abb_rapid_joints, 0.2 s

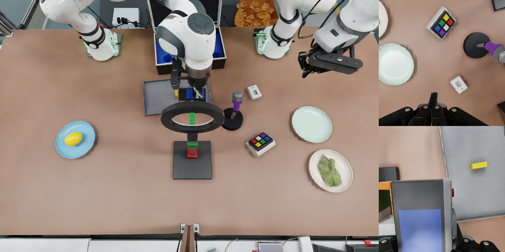R joints 47 32 8 -80 -8 113 149, 440 41 236, 5 -1 -100, -100 4 -5, 73. L joints -26 -22 9 -128 4 106 1, 425 429 368, 0 0 -100, -32 -95 0, 0. Camera 820 19 943, -33 -1 -94, 0 100 -1
T_ROB_R: MoveAbsJ [47.4,31.9,7.9,-80.2,-7.7,113.1,149.5], vmax, fine, tool0;
T_ROB_R: g_MoveTo 72.7;
T_ROB_L: MoveAbsJ [-25.7,-22.4,9.4,-128.5,4.5,106.1,0.9], vmax, fine, tool0;
T_ROB_L: g_MoveTo 0.1;

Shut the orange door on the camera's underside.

T_ROB_R: MoveAbsJ [47.4,31.9,7.8,-80.0,-7.7,113.0,149.5], vmax, fine, tool0;
T_ROB_R: g_MoveTo 37.9;
T_ROB_L: g_MoveTo 0.0;
